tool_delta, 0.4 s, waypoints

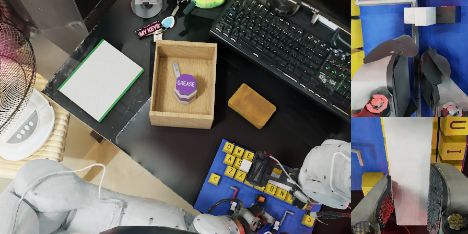R 272 981 98, 0 100 0, 42 0 91, 24. L 204 1046 36, 62 75 22, -35 52 -78, 3. Camera 1079, 0 97 26, 100 0 0

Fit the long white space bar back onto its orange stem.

R500501500500500500488 L498504500521500512497
